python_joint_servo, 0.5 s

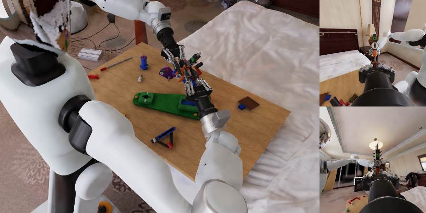R joints -14 0 -45 113 99 41 -51, 405 -174 465, 40 84 37, 91 -41 -4, 20. L joints -60 -70 103 -81 -105 -14 65, 417 -146 425, -39 -85 -36, -91 41 3, 15. Camera -198 -616 1003, 52 49 -70, 69 -72 0
right.servo_j([-0.243, -0.004, -0.785, 1.976, 1.728, 0.714, -0.888])
right.gripper.move(0.020)
left.servo_j([-1.048, -1.222, 1.802, -1.407, -1.839, -0.239, 1.132])
left.gripper.move(0.015)

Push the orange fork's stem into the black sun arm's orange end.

right.servo_j([-0.241, -0.005, -0.783, 1.976, 1.729, 0.710, -0.890])
right.gripper.move(0.000)
left.servo_j([-1.055, -1.224, 1.801, -1.408, -1.843, -0.228, 1.131])
left.gripper.move(0.000)
